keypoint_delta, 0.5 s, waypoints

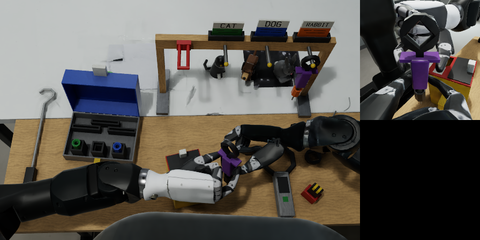R 97 720 259, -62 30 -72, -71 16 68, 21, tips 7 107 157, 7 149 173, 0 109 113, -18 110 112, -34 114 112. L 91 699 261, 68 29 67, 73 -15 -67, 40, tips 15 88 167, 17 150 174, 13 100 115, 31 105 113, 47 106 109. Camera 872, 0 89 45, 100 0 0

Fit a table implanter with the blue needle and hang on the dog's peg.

R500499501515498486486505513t500500500 L503499502472504525530493472t500507499i500491499
